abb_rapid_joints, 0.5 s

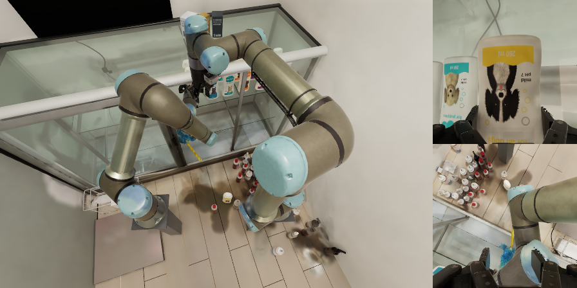R joints 115 -86 85 -89 -90 -15, 419 30 1023, 0 0 -100, -64 77 0, 55. L joints 49 -50 114 -231 -52 -8, 702 96 872, 98 -2 -20, 2 100 0, 73. Camera -197 1 1631, 52 -3 -86, -5 -100 1
T_ROB_R: MoveAbsJ [114.5,-86.4,84.8,-89.1,-90.4,-14.8], vmax, fine, tool0;
T_ROB_R: g_MoveTo 55.4;
T_ROB_L: MoveAbsJ [49.4,-49.8,114.4,-230.8,-52.1,-8.4], vmax, fine, tool0;
T_ROB_L: g_MoveTo 73.5;

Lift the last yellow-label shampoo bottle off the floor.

T_ROB_R: g_MoveTo 55.7;
T_ROB_L: MoveAbsJ [48.2,-51.9,116.9,-231.0,-50.9,-8.8], vmax, fine, tool0;
T_ROB_L: g_MoveTo 87.6;
